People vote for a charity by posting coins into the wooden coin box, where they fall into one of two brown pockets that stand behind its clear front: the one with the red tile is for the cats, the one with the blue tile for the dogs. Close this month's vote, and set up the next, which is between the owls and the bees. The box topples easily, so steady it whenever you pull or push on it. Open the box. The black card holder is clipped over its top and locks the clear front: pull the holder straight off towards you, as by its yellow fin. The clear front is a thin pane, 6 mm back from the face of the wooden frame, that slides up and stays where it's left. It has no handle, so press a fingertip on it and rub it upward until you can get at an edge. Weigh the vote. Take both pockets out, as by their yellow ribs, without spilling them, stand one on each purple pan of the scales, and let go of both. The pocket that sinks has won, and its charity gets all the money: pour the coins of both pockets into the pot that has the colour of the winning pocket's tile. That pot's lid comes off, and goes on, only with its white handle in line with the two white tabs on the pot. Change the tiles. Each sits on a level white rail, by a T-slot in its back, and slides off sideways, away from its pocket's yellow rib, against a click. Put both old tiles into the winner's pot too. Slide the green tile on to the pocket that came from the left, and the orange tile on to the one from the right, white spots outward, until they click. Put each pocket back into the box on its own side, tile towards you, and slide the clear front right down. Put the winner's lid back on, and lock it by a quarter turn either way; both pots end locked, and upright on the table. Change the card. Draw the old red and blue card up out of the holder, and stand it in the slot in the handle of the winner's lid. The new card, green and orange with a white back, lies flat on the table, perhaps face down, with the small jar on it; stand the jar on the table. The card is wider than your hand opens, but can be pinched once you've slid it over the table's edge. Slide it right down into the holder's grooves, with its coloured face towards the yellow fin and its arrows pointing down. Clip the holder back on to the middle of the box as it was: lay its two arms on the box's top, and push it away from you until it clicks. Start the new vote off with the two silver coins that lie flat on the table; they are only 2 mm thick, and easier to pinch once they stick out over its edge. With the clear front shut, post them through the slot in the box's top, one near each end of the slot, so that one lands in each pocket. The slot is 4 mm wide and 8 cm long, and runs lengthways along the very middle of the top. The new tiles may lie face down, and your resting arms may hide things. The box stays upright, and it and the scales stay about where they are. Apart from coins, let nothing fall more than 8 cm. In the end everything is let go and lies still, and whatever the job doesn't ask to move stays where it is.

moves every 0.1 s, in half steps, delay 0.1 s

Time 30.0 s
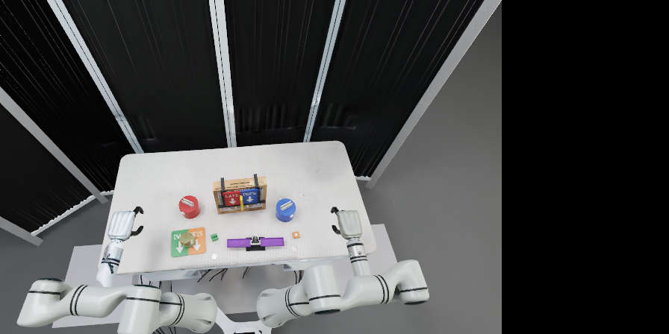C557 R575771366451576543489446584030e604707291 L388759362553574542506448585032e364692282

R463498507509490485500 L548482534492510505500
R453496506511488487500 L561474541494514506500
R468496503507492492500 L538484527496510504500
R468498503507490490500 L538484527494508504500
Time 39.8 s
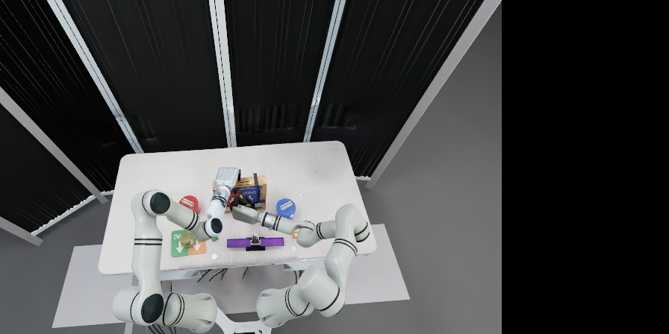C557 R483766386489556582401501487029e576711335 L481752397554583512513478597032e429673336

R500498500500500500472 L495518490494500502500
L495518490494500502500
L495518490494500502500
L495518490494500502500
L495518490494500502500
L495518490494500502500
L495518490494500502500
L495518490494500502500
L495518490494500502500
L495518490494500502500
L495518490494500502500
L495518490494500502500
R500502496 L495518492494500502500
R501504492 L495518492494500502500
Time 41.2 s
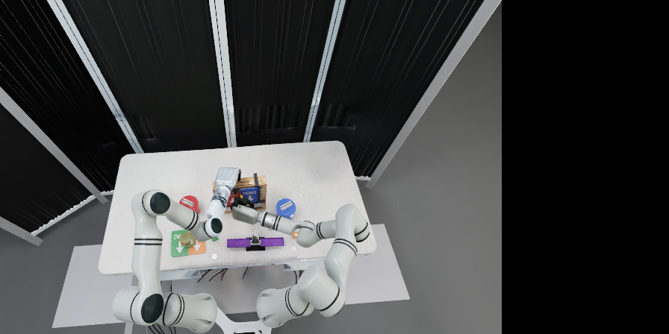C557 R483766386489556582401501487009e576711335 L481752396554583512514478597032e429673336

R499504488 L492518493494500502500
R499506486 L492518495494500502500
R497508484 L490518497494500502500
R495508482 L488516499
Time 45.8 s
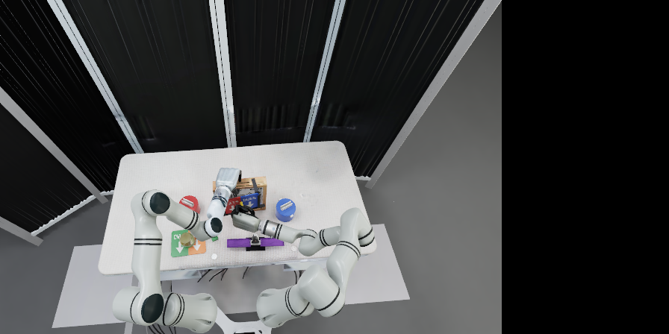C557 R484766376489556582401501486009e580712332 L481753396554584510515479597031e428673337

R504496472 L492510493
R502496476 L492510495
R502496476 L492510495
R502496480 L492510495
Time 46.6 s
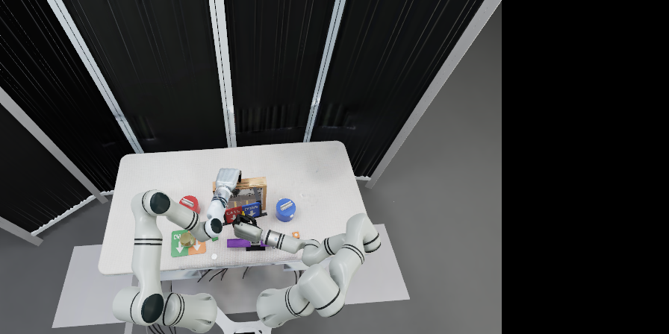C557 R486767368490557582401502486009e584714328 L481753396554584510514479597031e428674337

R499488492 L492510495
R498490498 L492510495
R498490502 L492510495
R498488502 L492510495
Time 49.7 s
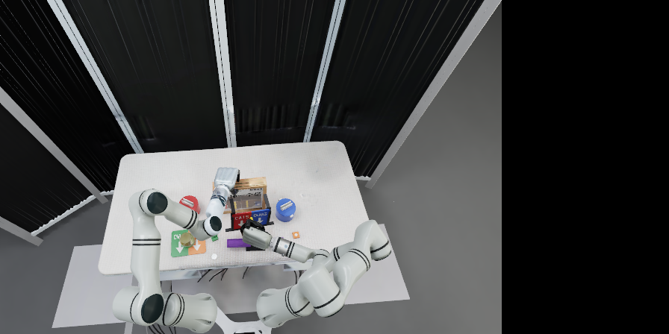C557 R495766361488563577401491492009e590713321 L480751396553584510513481597031e427670335

R554480478489510517497 L504466502500508494500
R560480479489512517497 L502460506502508494500
R559478495485516517497 L504474506501518488500
R563474513481520517497 L503484510502528480500
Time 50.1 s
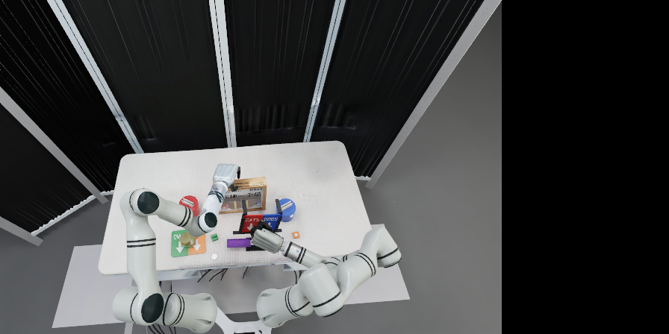C557 R507765357487571570402480502009e595710316 L481745396558581505520480596031e420668334

R541478513489514511497 L497492510501518486500
R541478519489514509497 L497492510503518488500
R552478526479518512497 L507486511504528480500
R540478525489514507497 L495492510501518488500
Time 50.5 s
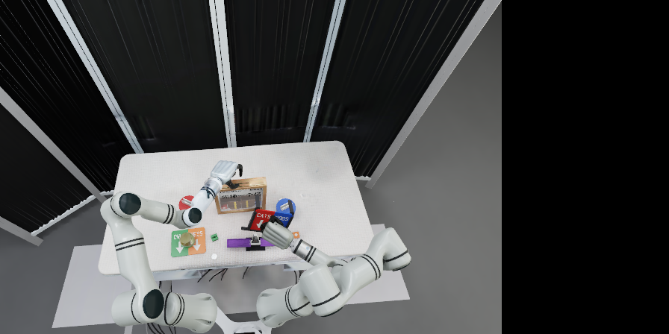C557 R517763360489580559405475517009e598703312 L482744398569573494533476591031e407671332

R538478523489514507497 L493494510501518490500
R550476528481520513497 L507488509503528482500
R538478525491516507497 L495496510503518490500
R538478523489514507497 L496500506501518490500
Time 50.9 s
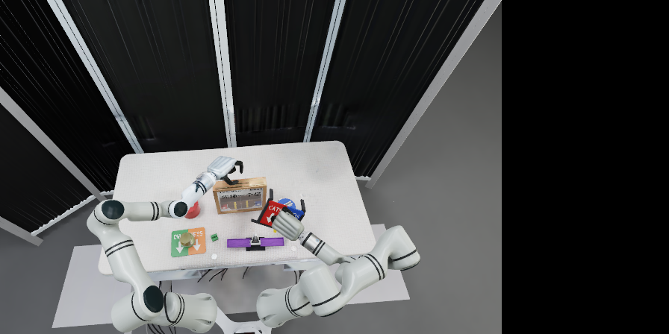C557 R526761365492585552409473530009e599695310 L481743400573567486542472586031e395681329

R552478526481518513497 L506490506501526482500
R538478525491514507497 L493500510503516490500
R534476525489514507497 L505508490500516498500
R521480516491508507497 L507504489498516500500
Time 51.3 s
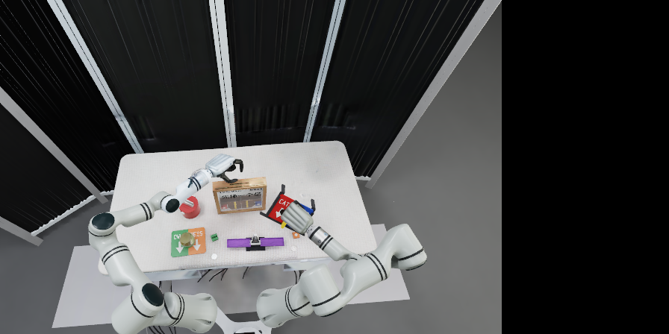C557 R535759368491591540415472544009e599688309 L484741399577558474552468580031e388695326

R536478525492512505497 L498514506502508502500
R521484516494508506497 L500508496498516500500e534406533
R509484513 L503504488498518500500e533386537
R521482516491508507497 L493502485505526518500e547374536
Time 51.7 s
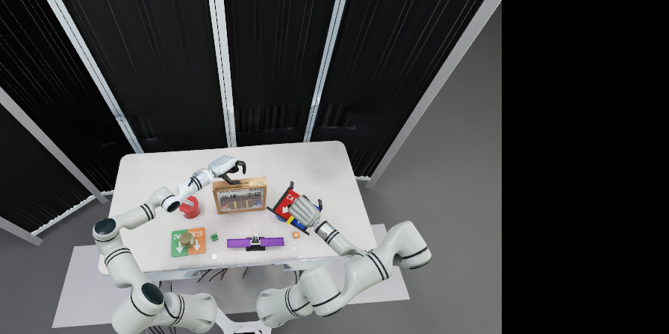C557 R540758371492593535418473551009e598681308 L485743399577554467554470578031e390697326

R548478528481518513497 L491508491504526530500
R538478525490514505497 L496506500502514522500
R536480525490512505497 L491506507504512524500
R546478530481516511497 L487510511500512530500
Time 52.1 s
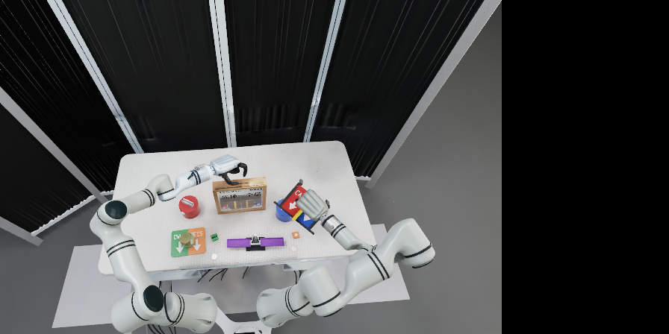C557 R548756374487597522427476563009e596674307 L483745397563565458567481571031e400679331

R536480527492512503497 L491504511504510524500
R534480525490512503497 L493502510502512524500
R546480528479518510497 L487510509498512532500
R538480527492512503497 L491506507502510524500
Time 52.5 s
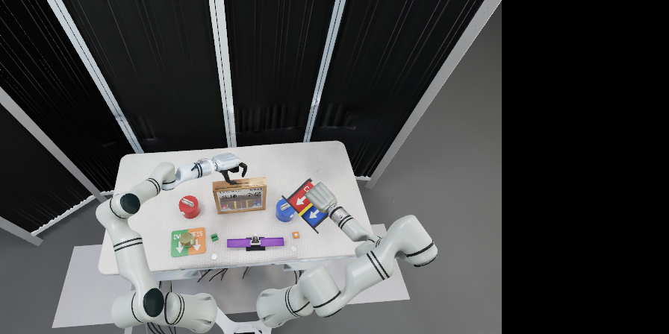C557 R559754379483598510437482576009e593667306 L481746400547575453575495566031e410672333

R527492520494512502497 L494508506502512524500
R529498520487520507497 L487512509498514532500
R528508522490530505497 L491510513499518538500
R517518519494532502497 L489514511499518538500
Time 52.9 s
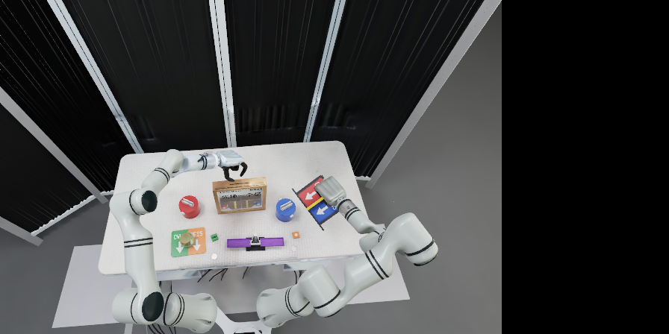C557 R567755383483598505450487586009e591664307 L479747402528581449579511560031e422670335

R503530510494534506497 L492512503500512524500
R501532512498536504497 L496508498501504510500
R499534512498536504497 L498504500
R501532512498538506497
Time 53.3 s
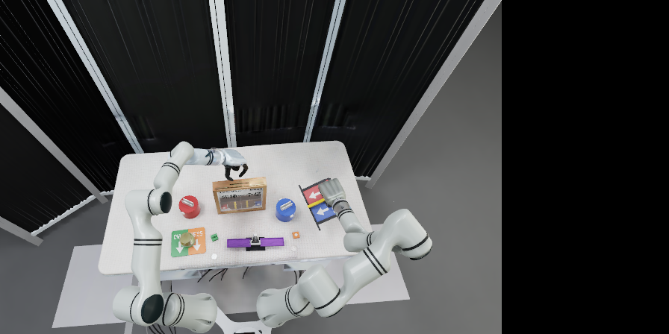C557 R569763384484599504474492596009e591669313 L479749403517584448580519556031e429671336

R503532514498538504497
R503532514498538502497
R503532512498536502497
R503532512498536502497
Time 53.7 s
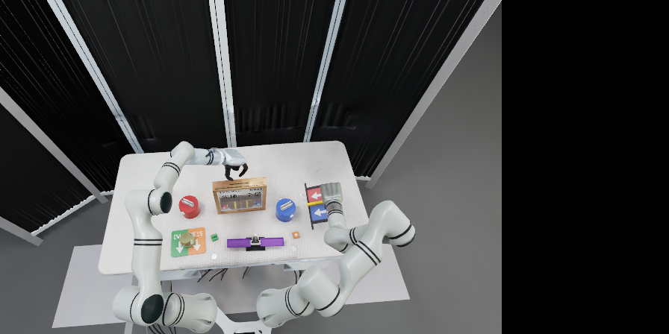C557 R571772386483598505502495600009e587678323 L479749403516584448580519556031e429671336

R507532515498538500497
R507532513496536500497
R507534511496536500497
R507534513496538498497
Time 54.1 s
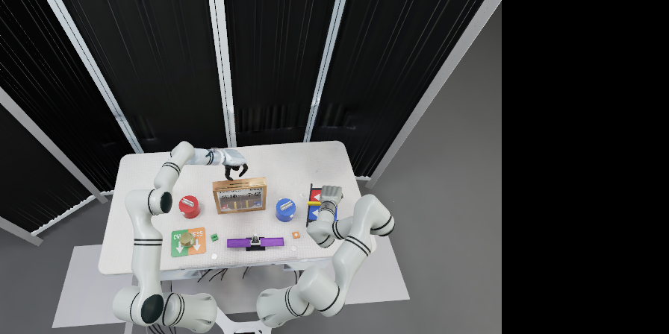C557 R574780387485599506529499596009e581688333 L479749403516584448580519556031e429671336

R505536510496536498497
R505534510496534500497
R504518506498522500497
R500514506500512500497
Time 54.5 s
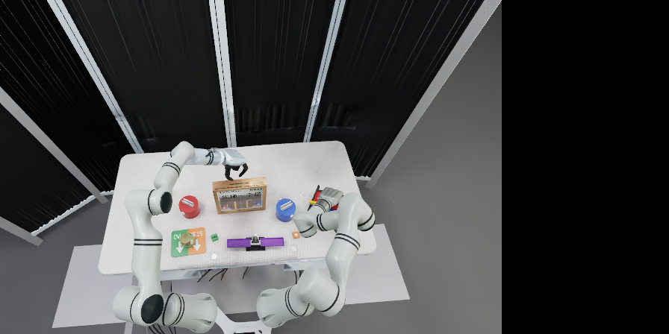C557 R575787389486599506550502587009e574696338 L479749403516584448580519556031e429671336

R502516506500508498497
R500518504500508498497
R500514504500506498497
R500506504
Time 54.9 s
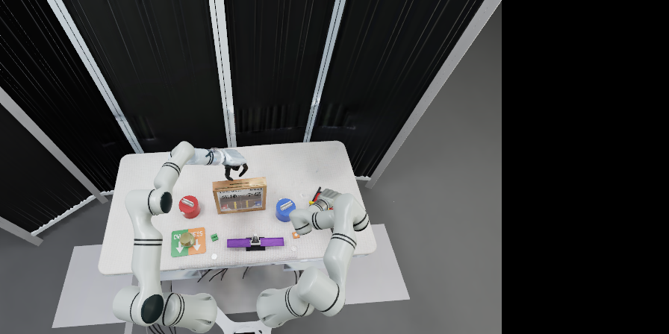C557 R576792389486599506555503584009e572700340 L479749403516584448580519556031e429671336

R500504504
R500506504
R500510504
R500512502
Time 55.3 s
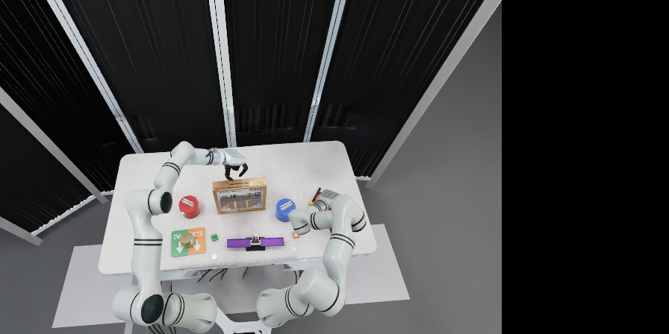C557 R576793390487599506555502584009e571702340 L479749403516584448580519556031e429671336

R500508500
hold
hold
hold
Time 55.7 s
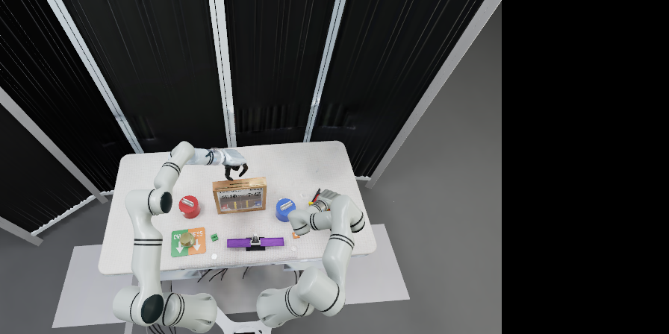C557 R576794390487599507555502584009e570703340 L479749403516584448580519556031e429671336

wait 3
R498500498500500500525
R498500498500500500525
R500500500500500500513
R502496504
R502496504
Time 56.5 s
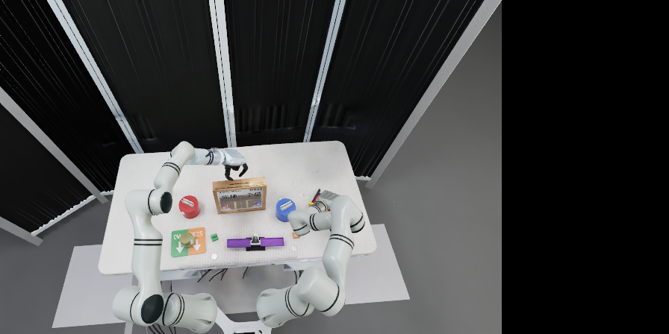C557 R575795389487599506555503584022e570703340 L479749403516584448580519556031e429671336

R502496504
R502494504
R493466510
R485438517500498498500
R472438520498484496475
R467456513494472494475
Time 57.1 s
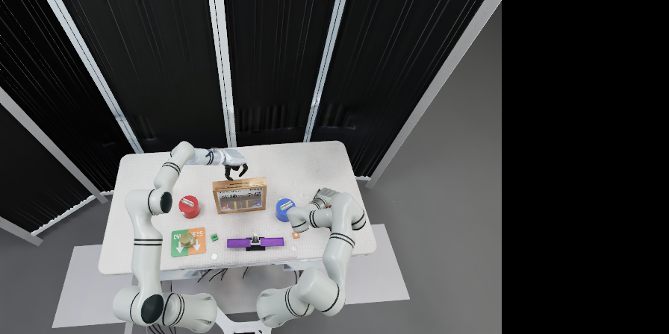C557 R572787390488599503551504586007e570698340 L479749403516584448580519556031e429671336

R463468507493466491500
R463468509493466489500
R461468507491464491500
R461468509491464491500
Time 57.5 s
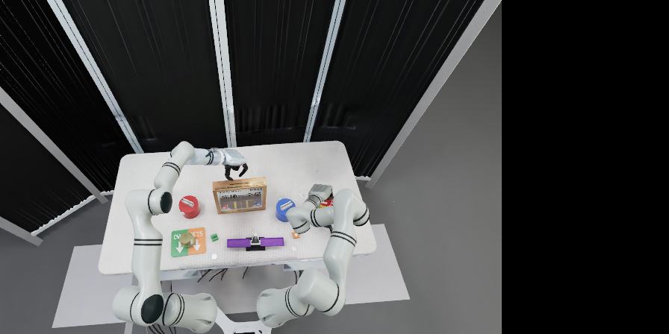C557 R564783390494600492529509595000e570690340 L479749403516584448580519556031e429671336

R463468509493464491500
R461468509493464491500
R463468507493464491500
R461470507493464491500
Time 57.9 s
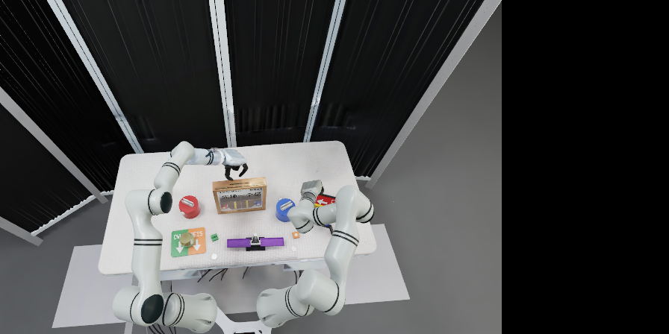C557 R556778391503599484504516599000e570683339 L479749403516584448580519556031e429671336

R463474507497464492500
R465476507501464492500
R470478504503464490500
R470480504507464490500
